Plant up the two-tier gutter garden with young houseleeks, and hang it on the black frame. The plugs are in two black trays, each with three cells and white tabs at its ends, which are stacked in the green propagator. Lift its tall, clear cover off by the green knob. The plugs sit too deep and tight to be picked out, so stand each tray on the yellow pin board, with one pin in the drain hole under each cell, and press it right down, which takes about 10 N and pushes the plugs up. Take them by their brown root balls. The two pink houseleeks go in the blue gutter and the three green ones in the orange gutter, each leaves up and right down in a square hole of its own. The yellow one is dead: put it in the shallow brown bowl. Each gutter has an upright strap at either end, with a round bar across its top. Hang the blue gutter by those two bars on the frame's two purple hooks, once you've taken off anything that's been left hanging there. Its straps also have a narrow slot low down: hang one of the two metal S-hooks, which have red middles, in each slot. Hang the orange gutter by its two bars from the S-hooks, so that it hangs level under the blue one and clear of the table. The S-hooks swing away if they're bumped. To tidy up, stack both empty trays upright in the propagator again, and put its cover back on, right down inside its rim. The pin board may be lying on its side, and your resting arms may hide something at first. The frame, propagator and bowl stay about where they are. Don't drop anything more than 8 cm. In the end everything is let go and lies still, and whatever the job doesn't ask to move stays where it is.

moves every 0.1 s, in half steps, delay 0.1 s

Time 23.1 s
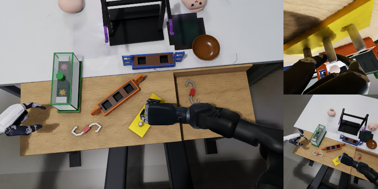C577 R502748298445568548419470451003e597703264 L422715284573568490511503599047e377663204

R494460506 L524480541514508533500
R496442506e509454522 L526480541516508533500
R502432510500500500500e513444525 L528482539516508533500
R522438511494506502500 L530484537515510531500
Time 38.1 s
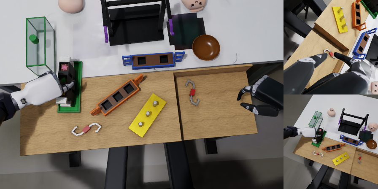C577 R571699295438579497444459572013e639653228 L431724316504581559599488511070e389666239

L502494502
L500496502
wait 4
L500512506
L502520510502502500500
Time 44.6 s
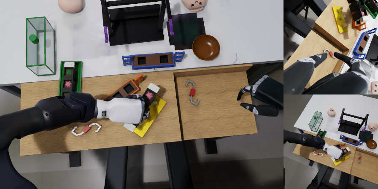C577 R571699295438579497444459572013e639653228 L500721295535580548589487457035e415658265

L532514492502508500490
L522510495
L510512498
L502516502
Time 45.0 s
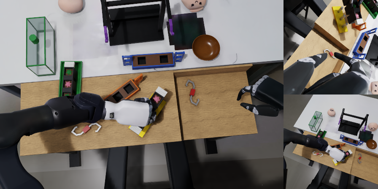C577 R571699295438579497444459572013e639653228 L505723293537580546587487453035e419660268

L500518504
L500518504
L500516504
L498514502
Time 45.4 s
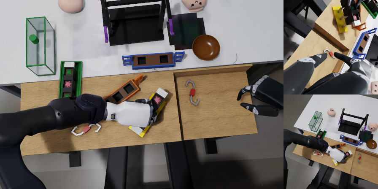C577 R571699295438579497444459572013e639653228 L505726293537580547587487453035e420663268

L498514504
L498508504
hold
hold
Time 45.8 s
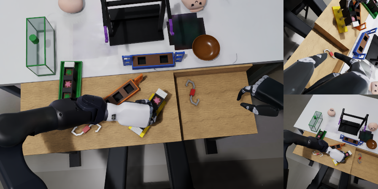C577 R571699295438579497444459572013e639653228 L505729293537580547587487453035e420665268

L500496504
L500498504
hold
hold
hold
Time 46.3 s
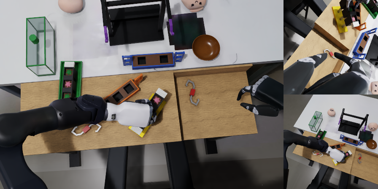C577 R571699295438579497444459572013e639653228 L505729293537580547587487453035e420665268

hold
L498500504498502498490
L496504506
L494508506498500498490
L498510500
L498508498
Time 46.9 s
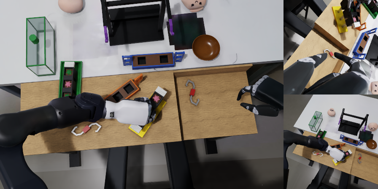C577 R571699295438579497444459572013e639653228 L505729294539579547587485453035e420665268

L500506498
hold
hold
hold
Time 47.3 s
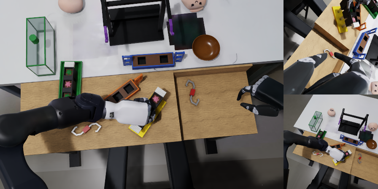C577 R571699295438579497444459572013e639653228 L504730294539580546587485453035e420666268

L500504498
L500506498
L500508498
L500508498
L500512498
L500514500
L500522500
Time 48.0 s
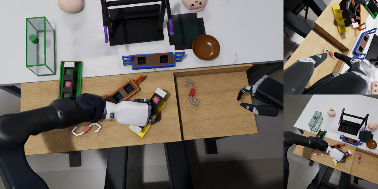C577 R571699295438579497444459572013e639653228 L505731294539580546587485452034e421667268

L500526500
L500520500
L500524498
L498530498
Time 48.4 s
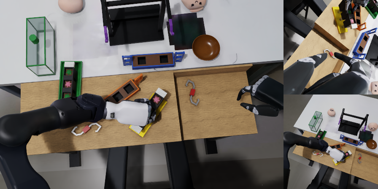C577 R571699295438579497444459572013e639653228 L505733294541579546586484452034e421670268

L496534496
L496532496
L494534496498500506490
L494530496
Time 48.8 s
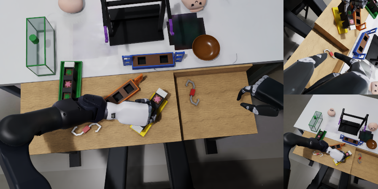C577 R571699295438579497444459572013e639653228 L506735295541578547586483452034e422672269

L494528496
L494526496
L496520496
L496512496
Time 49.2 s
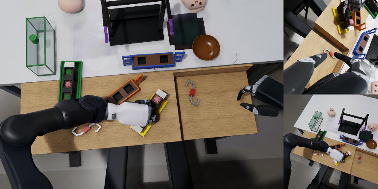C577 R571699295438579497444459572013e639653228 L505738295540578547586484452034e423674269

L496508496
L496508498
L496508498
L496508496
L496506496
L496506498
L496504500
hold
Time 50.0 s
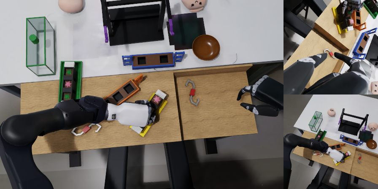C577 R571699295438579497444459572014e639653228 L505740295540579547586485452034e423674269

hold
hold
R472510507496494496540 L500500500498500500527
R445522511494488492540 L500500500500500500527
R421524514494484494536 L500500500500500500520
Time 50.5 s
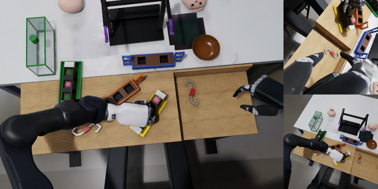C577 R570700296441580495442462572040e638654229 L505740294540579546586485452041e423675269

R440514507496486498522 L504496502500500498505
R438514505496484496511 L502484504
R433522511494484492500e473542557 L498474504
R421522514494482492500e465548566 L496468504
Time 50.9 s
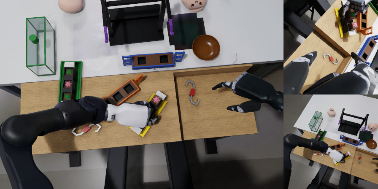C577 R559705297446583487435468569067e634659239 L505740294539580545586485452051e423674269

R417530512490482494500 L496456506
R417534510490482492500 L496448506
R415522514494482494500 L496444506502496500500
R413520514494482494500 L488452505496490498500
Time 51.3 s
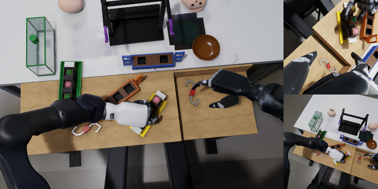C577 R548710299452585477427476565067e628665250 L504734293540580544586484451051e421670268

R415522514494482492500 L480458505488486493500
R413522514494480492500 L472466505486484493500
R413522514492480492500e425532565 L470472503484484495500
R413522514492482492500e419534560 L470474503484482493500
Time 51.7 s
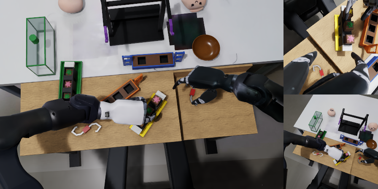C577 R533716303462586467419486557067e616670263 L501726293540583540589476461051e416665266

R411524510492482494500 L470476503484482493500
R414526506492482494500 L464474500478478491500
R418524506494484494500 L458470500474474491500
R438536497498488496500 L454468500474472491500
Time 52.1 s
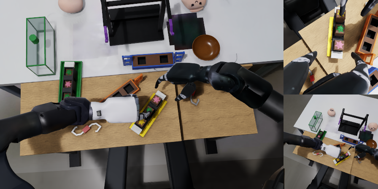C577 R519721306470586459413494550067e602675273 L497721293540586533591466477051e410663262

R458548490500492498500 L454468500474472491500
R478536489 L454468500474474491500
R492518494 L454468498475474489500
R496504498 L454468498475472489500
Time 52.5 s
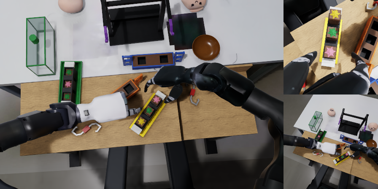C577 R513727304474586456411496546067e594679276 L489715292541588523590457502051e403660256

Re500514496 L454466498474474491500
Re500514496 L454466498476474491500
R500506496 L454464500476474491500
R502506498 L450468498474474491500
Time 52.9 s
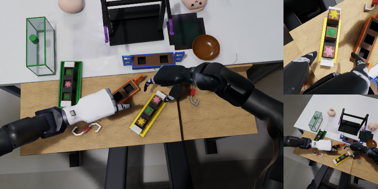C577 R512727305473586457411495545067e595680276 L482710291545588513584453527051e396657249

L448468498476474491500
L440468495476474491500
L436468493475474489500
L424474494476474491500
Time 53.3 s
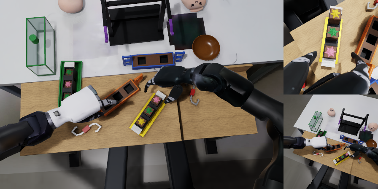C577 R513728304474586457411496545067e594680276 L473704290551586504574454550051e391653240

L418478494480476493500
L428482497486480495500
L426488498490484498500
L422492496490488498500
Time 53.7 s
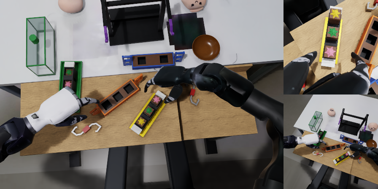C577 R513728304474586457411495545067e594680276 L461700288555583499564459565051e385650229

L420496496490486498500
L440496499494488498500e478518451
L450498498496492498500e473552443
L448514490490492498500
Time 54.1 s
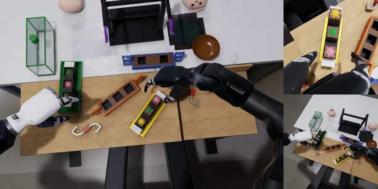C577 R513728304474586457411495545067e594680276 L450698287556583498560461570051e382650222

Re500512496 L439546479480490499500e477600437
Re500512496 L445550477480490497500
R500504496 L451544480482490495500e490602451
L459550478482492497500e496588462
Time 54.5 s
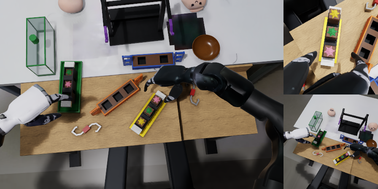C577 R512727305473586457411495545067e594682275 L445693288557582502558459571051e378662214

L469550481482494495500
L479546483482496495500
L484530489488498497500
L486510495496498496500
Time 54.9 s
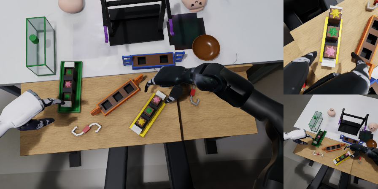C577 R513728304474586457411496545067e594682275 L438699286557582497555464576051e378675208

L492510498
L500516496494498496500
L502512496
L502504498
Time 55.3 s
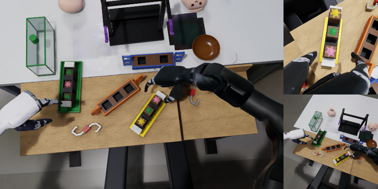C577 R513728305474586457411496546067e595682275 L436699286559581497553464576051e378680207

hold
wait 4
R498512500
R498522498500500502500
R498520496
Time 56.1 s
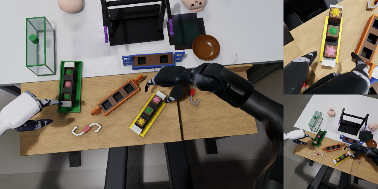C577 R513729305474587457411496546067e594682275 L436700285559580497553464577051e379680207

R498520496
R496518496
R494516496
R494516494
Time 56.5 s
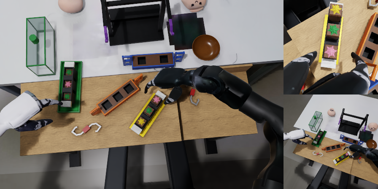C577 R513732304473586457411495546067e594685274 L436700285559580497553464577051e379680207

R496516496
R496516494
R496510496
R496506498e496512496
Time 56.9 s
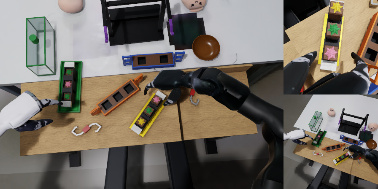C577 R512735303473586457411495546067e594687274 L436700285559580497553464577051e379680207

Re498510498
R498504498
hold
hold
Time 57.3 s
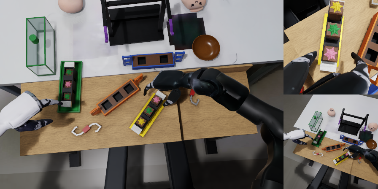C577 R512735303473586457411495546067e594688274 L436700285559580497553464577051e379680207

hold
hold
R502500498498500500460
R504500496498500500460
R502500496500500500460
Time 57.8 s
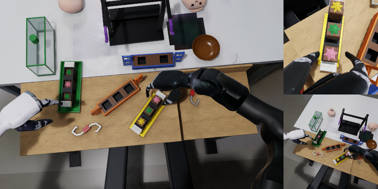C577 R512736303473586457411495546041e593688274 L436700285559580497553464577051e379680207

R502500496500500500471
R500498498500500500478
R500498500500500502478
R500498500500500502478
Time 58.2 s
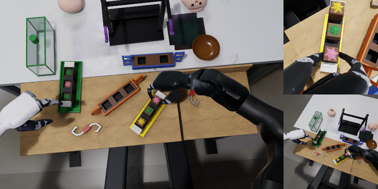C577 R512736303473586457411495545026e594688274 L436700285559580497553464577051e379680207

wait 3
R502476504500502500490
R504454506500504500490
R497452526502514500490
R488464543502524500490
R483476553500530500490
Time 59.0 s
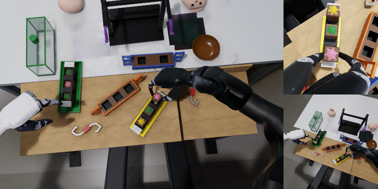C577 R513730306470586458415496552026e595685274 L436700285559580497553464577051e379680207

R479480557500534502490
R475482561502536502490
R475484559502536502490
R473482559500534502490
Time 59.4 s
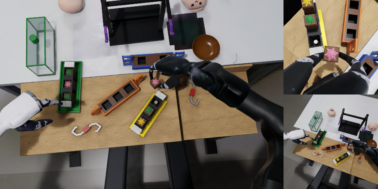C577 R511728317462586466429496570026e593684275 L436700285559580497553464577051e379680207

R473482557500534502490
R471486559500536502490
R467490557500534502490
R467486565504534498490
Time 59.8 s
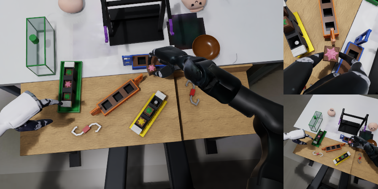C577 R507728329453585477453498588026e585681279 L437700285559580497553464577051e379680207

R462468578510534498490e418410532
R453480562510524500490
R448500536508514500490
R455522514502510500490
